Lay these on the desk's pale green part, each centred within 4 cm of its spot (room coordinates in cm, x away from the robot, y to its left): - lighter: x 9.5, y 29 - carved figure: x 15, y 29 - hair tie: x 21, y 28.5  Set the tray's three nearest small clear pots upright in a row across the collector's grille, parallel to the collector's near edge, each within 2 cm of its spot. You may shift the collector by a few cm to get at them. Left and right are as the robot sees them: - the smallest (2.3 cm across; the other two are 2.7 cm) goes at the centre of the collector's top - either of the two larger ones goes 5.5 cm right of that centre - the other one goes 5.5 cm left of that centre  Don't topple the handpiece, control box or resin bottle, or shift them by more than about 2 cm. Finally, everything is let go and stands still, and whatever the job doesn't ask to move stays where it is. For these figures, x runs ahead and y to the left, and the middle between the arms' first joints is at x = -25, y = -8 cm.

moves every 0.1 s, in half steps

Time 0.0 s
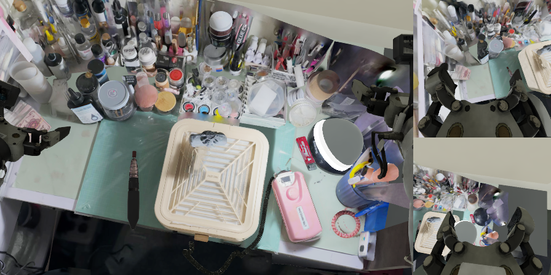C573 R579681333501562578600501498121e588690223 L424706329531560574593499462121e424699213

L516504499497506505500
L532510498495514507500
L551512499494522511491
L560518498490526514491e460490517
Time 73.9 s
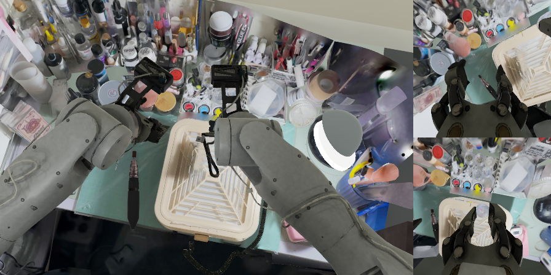C573 R515734332493589546600505505026e571681245 L476729335525588541581505441062e405678252

R513486437502482500490e551526457 L556516531503508506500
R511488437500484500490 L558516530501510506495
R511488437500484500490 L556518529501508506500
R511490435497486496490 L558516530503508504494
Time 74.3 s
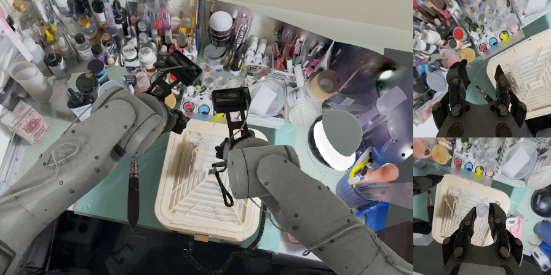C573 R517731319488589544599505516026e581684238 L487733341523588541577509437056e417678259

R511494433497486494490 L558518528501510504500
R509494437497486494490 L556518531501510506494
R511498435497486494490 L556516531501508506500
R508518452497490496490 L556516529501508506494
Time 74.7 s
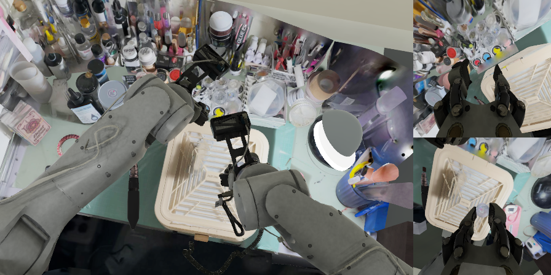C573 R518731307487590541597502526026e588683233 L498737346522589540572512432049e429676265

R506540464498494498490 L558516530501508504500
R505544481 L547514526501508504500
R501540492 L538512520501506504500
R500524498 L518506511
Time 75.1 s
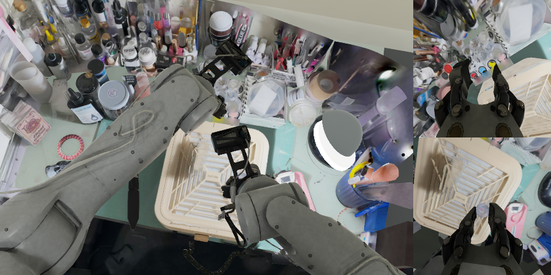C573 R519738303487591541596501527026e589685230 L507740351521590539569515429046e441672268

R499510496e503496504 L507500505
R496500501500498500514e503494508
R501498504502500498511
R501498504502500500508
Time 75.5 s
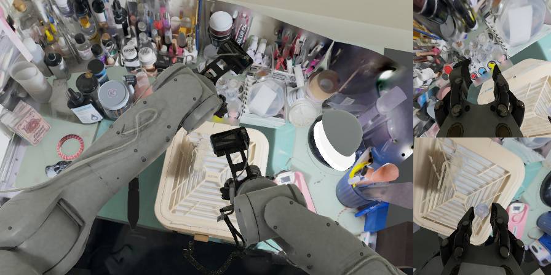C573 R519739303488591540596501527036e589685230 L507740351521590539569515429046e442671268

hold
hold
hold
R500472500
R500448500
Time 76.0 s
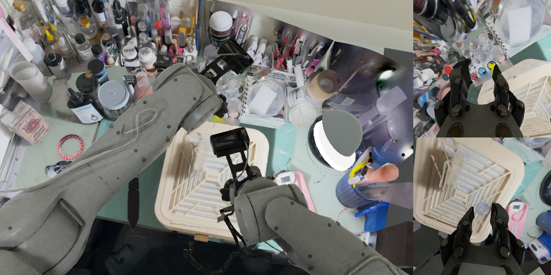C573 R519736302487591540596501528036e591684230 L507740351521590539568515429046e442671268

R523442502504504501500
R548452498508506501500
R567468490508508501500
R573480485508510501500
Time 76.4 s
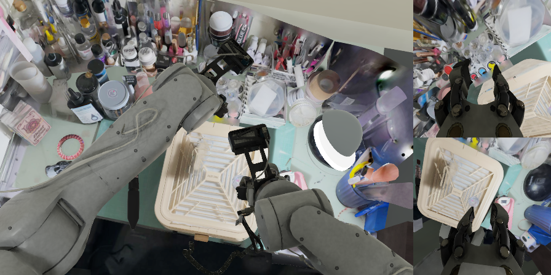C573 R528727301488588545597501524036e598681227 L507740351521590539568515429046e442671268

R575486485510510500500
R571488486508508499500
R547492488504506499500
R537492491504506499500
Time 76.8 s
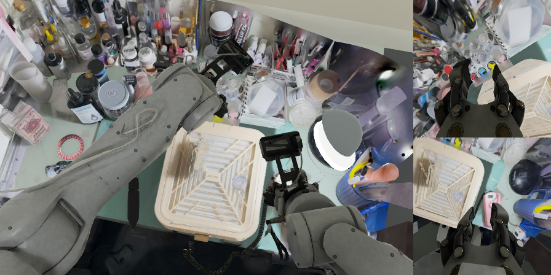C573 R539725299491586550598500519036e606678218 L507740351521590539568515429046e442671268

R535492492504504501500
R537494493504504501500
R533494494504504499500
R521496494
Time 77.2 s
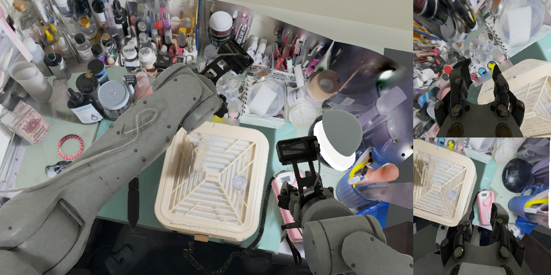C573 R545723298491585553599500516036e610676213 L507740351521590539568515429046e442671268

R515496495502502500500
R514498498e501506482
R514498498502502500500e501508482
R511498496
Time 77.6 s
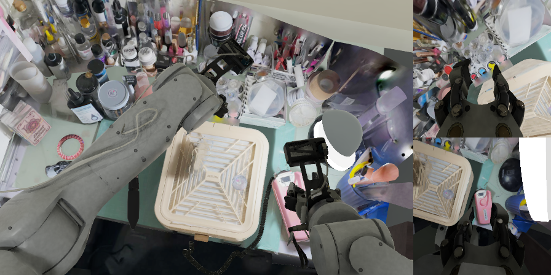C573 R548723297492584554599499515036e611676210 L507740351521590539568515429046e442671268

R511496496502502502500
R516496497
R510498498
R504500499
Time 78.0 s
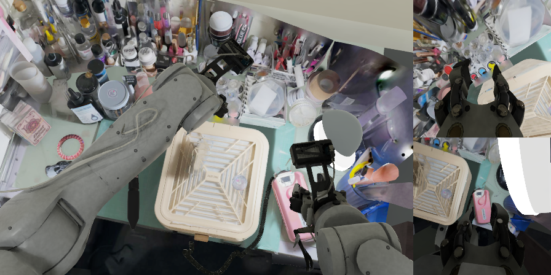C573 R550722297492583555599500514036e612676208 L507740351521590539568515429046e442671268

Re495508497
Re495508497
hold
hold
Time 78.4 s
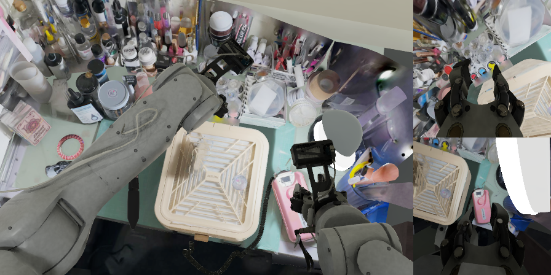C573 R550722297492583555599500514036e611676208 L507740351521590539568515429046e442671268

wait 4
L502504502
L505510503502498498500
L505510505
L505512503500498498495
